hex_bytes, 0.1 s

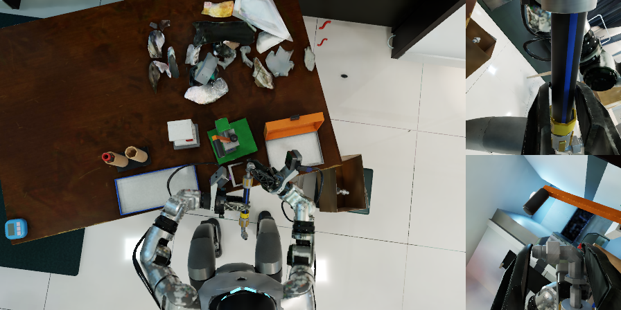R 52 985 71, -74 -49 46, -20 81 55, 43. L 41 1071 -35, 99 7 -8, 1 -84 -54, 17. Camera 1189, 0 99 10, 100 0 0

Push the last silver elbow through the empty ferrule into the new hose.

8007FA803800800800FFF800800800800800800FFF
